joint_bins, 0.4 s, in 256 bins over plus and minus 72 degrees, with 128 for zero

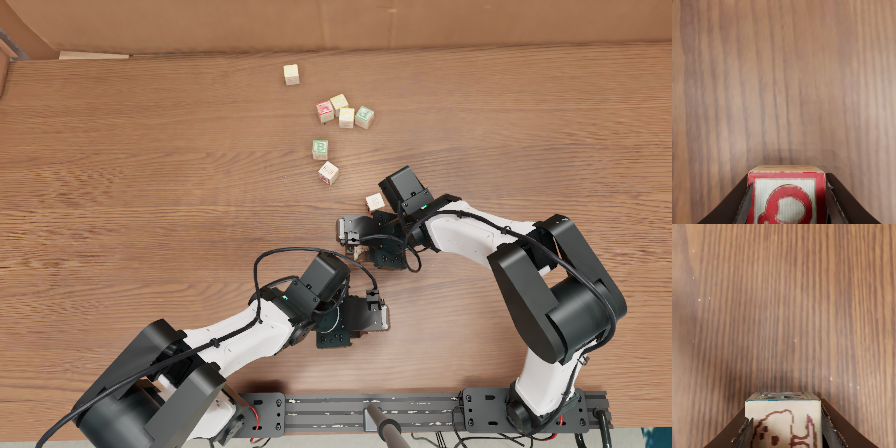R joints 30 112 57 -20 -30 -56, 285 7 17, -1 56 -83, 100 1 -1, 29. L joints -42 85 25 -6 24 42, 153 17 20, 0 -56 -83, -100 0 0, 29. Camera 23 37 903, 34 2 -94, -2 -100 -3

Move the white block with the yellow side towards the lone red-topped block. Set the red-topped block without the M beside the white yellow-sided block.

128 128 128 128 128 128 0 128 128 128 127 128 128 0
